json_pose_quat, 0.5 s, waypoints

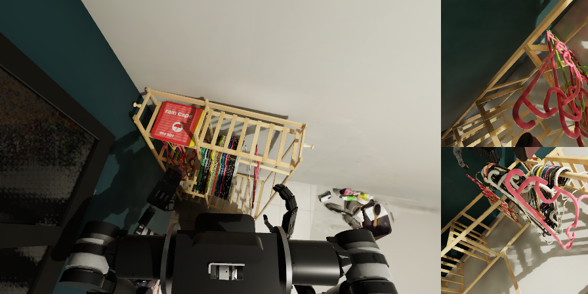R 208 -225 143, 32 67 67, 95 -19 -27, 112, tips -35 86 166, 52 205 222, 48 232 198, 47 251 166. L 344 343 55, 31 -68 -67, -95 -23 -20, 100, tips -27 -95 162, 19 -200 201, 14 -226 176, 13 -242 144. Camera 74 8 1368, 37 2 -93, 3 -100 -1
{"right": {"position": [0.208, -0.225, 0.143], "rotation": [0.619, -0.377, -0.151, -0.672], "gripper": 0.112, "thumb": [-0.035, 0.086, 0.166], "index": [0.052, 0.205, 0.222], "middle": [0.048, 0.232, 0.198], "ring": [0.047, 0.251, 0.166]}, "left": {"position": [0.344, 0.343, 0.055], "rotation": [0.173, 0.692, -0.596, 0.369], "gripper": 0.100, "thumb": [-0.027, -0.095, 0.162], "index": [0.019, -0.200, 0.201], "middle": [0.014, -0.226, 0.176], "ring": [0.013, -0.242, 0.144]}}

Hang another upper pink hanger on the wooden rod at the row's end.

{"right": {"rotation": [0.620, -0.376, -0.147, -0.672], "index": [0.052, 0.204, 0.222]}, "left": {"position": [0.351, 0.353, 0.045], "rotation": [0.165, 0.707, -0.582, 0.367], "gripper": 0.068, "thumb": [-0.025, -0.096, 0.160], "index": [-0.015, -0.168, 0.178], "middle": [-0.022, -0.191, 0.154], "ring": [-0.021, -0.209, 0.125]}}
